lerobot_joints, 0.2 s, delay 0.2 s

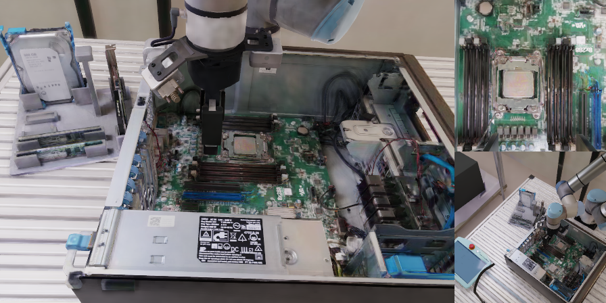R joints 51 -99 139 -133 -89 54, 342 -105 78, 0 0 -100, 100 -6 0, 86. Camera 759 -129 472, -69 9 -72, 6 100 7
{"j1.pos": 51.4, "j2.pos": -98.7, "j3.pos": 139.5, "j4.pos": -132.5, "j5.pos": -89.1, "j6.pos": 53.7, "grip.pos": 97}

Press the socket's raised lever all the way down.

{"j1.pos": 47.9, "j2.pos": -98.7, "j3.pos": 138.2, "j4.pos": -131.3, "j5.pos": -89.1, "j6.pos": 50.2, "grip.pos": 100}
